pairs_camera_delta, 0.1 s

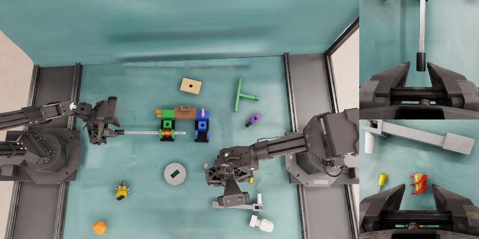R 177 217 992, 22 49 84, -97 20 14, 49. L -226 38 1018, 54 37 76, -2 90 -43, 31. Camera 1039, -1 -28 -96

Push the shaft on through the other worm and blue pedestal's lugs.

R: position x=+0 y=+2 z=+1 rotation rx=+0.5 ry=-0.6 rz=-0.2 grip=-10 | L: position x=+1 y=+3 z=+0 rotation rx=-0.4 ry=+0.1 rz=+0.3 grip=-5
